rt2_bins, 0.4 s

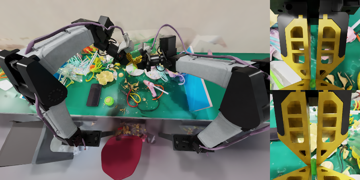R 394 17 176, 6 96 -27, 100 -7 -2, 5. L 396 39 188, -6 -79 -61, -100 6 2, 5. Camera 57 -3 550, 42 3 -91, 4 -100 -2

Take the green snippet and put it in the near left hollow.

0 128 128 128 129 128 128 176 128 128 127 128 128 128 254
